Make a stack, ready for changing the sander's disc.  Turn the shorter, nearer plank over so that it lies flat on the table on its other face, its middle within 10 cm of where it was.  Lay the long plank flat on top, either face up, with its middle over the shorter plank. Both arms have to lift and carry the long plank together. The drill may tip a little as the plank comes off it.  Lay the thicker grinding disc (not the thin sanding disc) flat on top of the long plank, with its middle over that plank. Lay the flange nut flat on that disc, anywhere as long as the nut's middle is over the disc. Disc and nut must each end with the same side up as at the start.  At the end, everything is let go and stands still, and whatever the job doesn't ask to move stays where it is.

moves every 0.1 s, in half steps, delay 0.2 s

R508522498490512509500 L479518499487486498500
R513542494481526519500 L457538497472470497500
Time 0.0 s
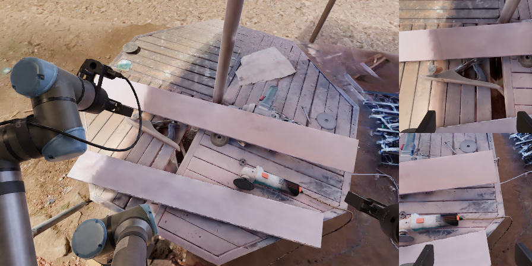C560 R605641283522585547591500458088 L436645357518589543592500461087

R524570490466544532500 L425564495453450497500
R525582488459552536500 L410576496444440497500
R531598486453562543500 L395588494437432495500
R531604486449566544500 L393592495436428496500
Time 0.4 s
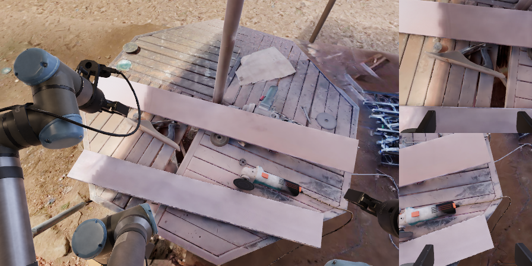C560 R608650281517593531581505442088 L427653356512595528598493481087

R533606485447570545500 L391594496434428496500
R533606485447568545500 L391592496432426497500
R533604485448568546500 L391592496432426497500
R534604487448568546500 L393592495432426497500
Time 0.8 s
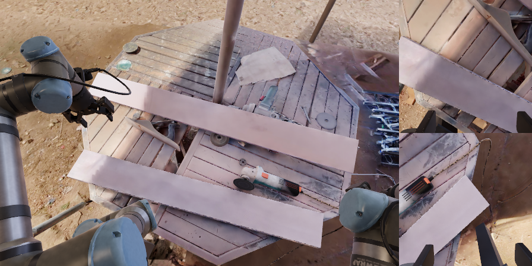C560 R614669278496600496549499413088 L408670355510599492595492529087

R532604488447570545500 L393592495432426499500
R530604488447570545500 L393590495432426499500
R530606490447570543500 L393590495432426499500
R533604491447570543500 L394590497432426497500
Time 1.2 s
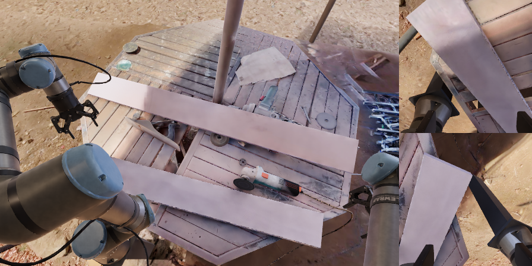C560 R619688276461588474512477403088 L389687354524588458572513569087

R531604492446568541500 L394592499430426498500
R530604490445568543500 L394592499428426498500
R529606493443566544500 L400596497426428499500
R529606493441566545500 L403598494426428499500
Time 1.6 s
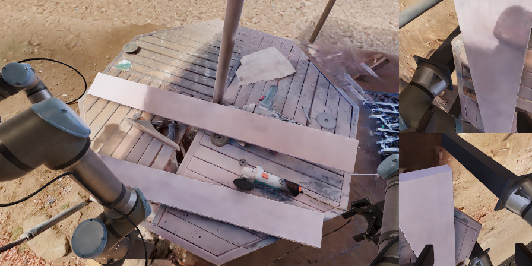C560 R625707274427563473482444419088 L370703354550564442536546581087

R528604495441564545500 L411606491425430495500
R526602496443562544500 L416610487422432494500
R525594498448554542500 L431608487424440491500
R523586499452550541500 L441604488427446490500
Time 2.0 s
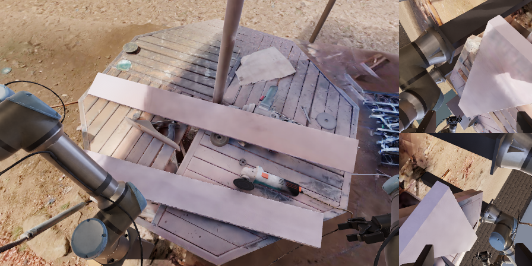C560 R630726273406532490476414455088 L353721352577536447504580559087

R521572500459540536500 L458590488437456489500
R519562500464536531500 L469582489446462488500
R515548501474526523500 L482562491458472488500
R513540500479522519500 L487550494467478490500
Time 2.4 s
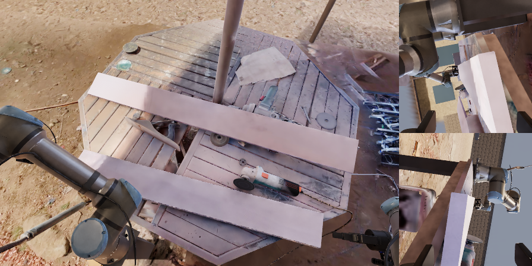C560 R634741273401508514490401488088 L343739350593510465496598519087

R506522500491510511500 L495524497481488494500
R504510499495504504500 L497510499491494499500
hold
hold
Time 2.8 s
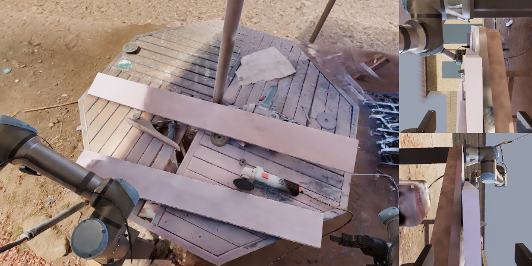C560 R636747273403500525500400500088 L341747349597500475500600500087

hold
hold
R481496506502500499490 L518500498500500500490
R459496511500500500490 L539500496500502500490
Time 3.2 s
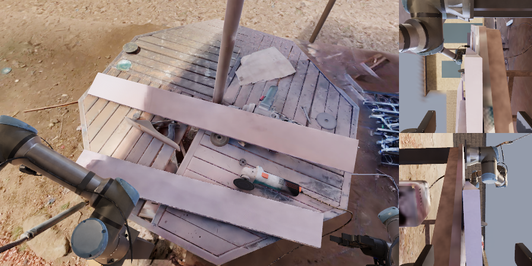C560 R636747273403500525500400500088 L341747349597500476500600500087

R438496516500502500481 L560500491500502500481
R434498517500502500490 L568500488500502500490
R438498516502500499481 L563500488500500500481
R446498515502500499489 L556500490500500500490
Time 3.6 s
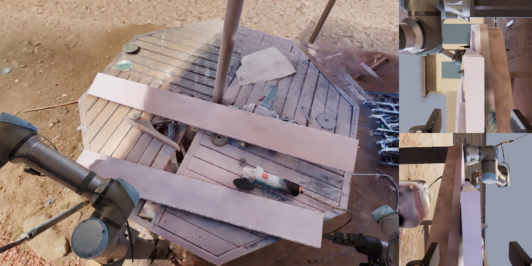C560 R628747274403500525500400500074 L348747348597500475500600500072

R459498511500500500480 L542500493500500500480
R468498511500500500489 L534500493500502500490
R483500506500500500479 L518500496500502500479
R492500502500500500487 L508500498500500500489
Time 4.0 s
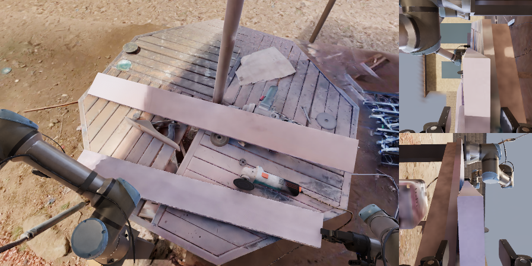C560 R619746277403500525500400500054 L357747346597500475500600500053

R502500499500500500480 L500500500500500500481
R502498499500500500490 L500498500500500500491
R502498499500500500482 L498498501500500500483
R500498500500500500490 L500498500500500500490
